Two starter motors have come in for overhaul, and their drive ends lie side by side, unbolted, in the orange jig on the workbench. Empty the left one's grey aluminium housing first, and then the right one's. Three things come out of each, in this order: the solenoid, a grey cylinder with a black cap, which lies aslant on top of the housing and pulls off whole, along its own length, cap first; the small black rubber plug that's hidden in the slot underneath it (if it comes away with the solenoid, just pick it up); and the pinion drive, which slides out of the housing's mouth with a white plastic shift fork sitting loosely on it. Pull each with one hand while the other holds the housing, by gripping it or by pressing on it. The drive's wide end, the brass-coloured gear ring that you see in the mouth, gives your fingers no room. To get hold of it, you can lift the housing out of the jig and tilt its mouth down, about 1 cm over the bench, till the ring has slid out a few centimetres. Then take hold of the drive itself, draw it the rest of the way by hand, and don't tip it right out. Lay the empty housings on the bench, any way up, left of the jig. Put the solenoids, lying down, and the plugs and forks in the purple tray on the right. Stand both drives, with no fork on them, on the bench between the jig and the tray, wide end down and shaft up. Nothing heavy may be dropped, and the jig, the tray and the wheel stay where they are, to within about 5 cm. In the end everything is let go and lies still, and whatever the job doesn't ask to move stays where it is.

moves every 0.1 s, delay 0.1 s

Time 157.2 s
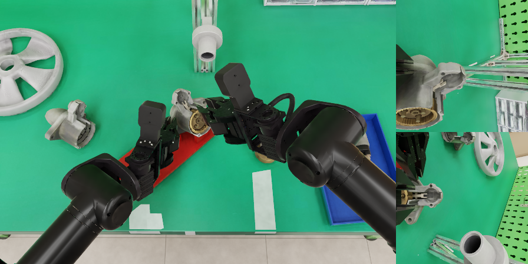C564 R498678350444557560574501567020e586640255 L476703355519551584598500478009e416657238

R570498476496513498490
R568503475496514498490
R566512471495514497490
R565517468495513497490
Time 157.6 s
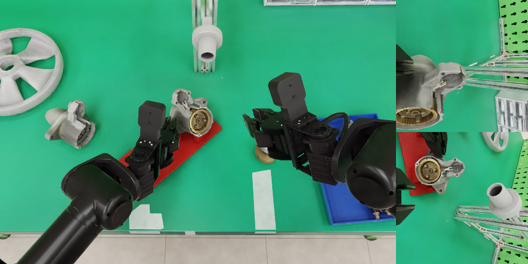C564 R520675342455561566584503554020e600639245 L476703355519551584598500478009e416657238

R562524466495513497490e528499454
R562528465494514497490e525497453
R559532462494514498490
R560532462494514497490
